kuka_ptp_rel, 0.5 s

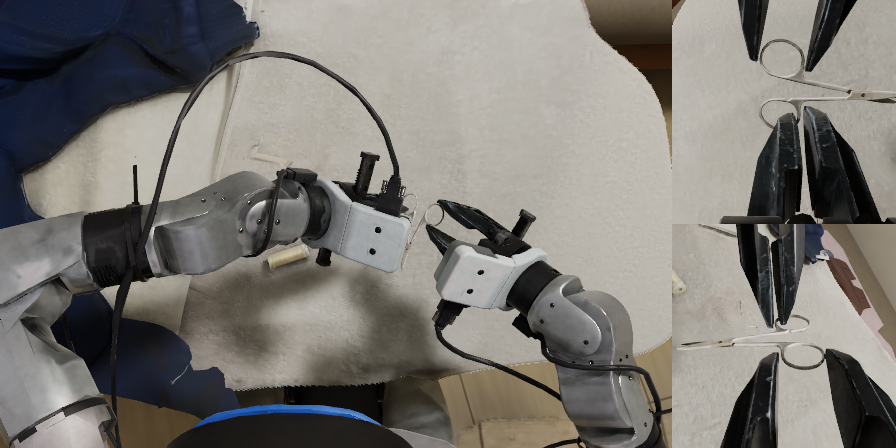R joints 10 -42 -9 -50 -1 23 45, 249 -123 152, 69 59 -43, 71 -39 59, 24. L joints -84 48 -79 -20 -38 23 -23, 259 -84 140, 13 -78 -61, -83 25 -50, 2. Camera 100 -14 710, 25 -1 -97, -3 -100 0

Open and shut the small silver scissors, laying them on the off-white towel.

R: PTP_REL {A1 10.02, A2 7.92, A3 2.42, A4 -1.99, A5 -7.71, A6 -7.74, A7 -9.88}
R: GRIP(20.8)
L: PTP_REL {A1 -0.03, A2 0.01, A3 -0.01, A4 -0.07, A5 -0.03, A6 0.02, A7 0.04}
L: GRIP(0.0)
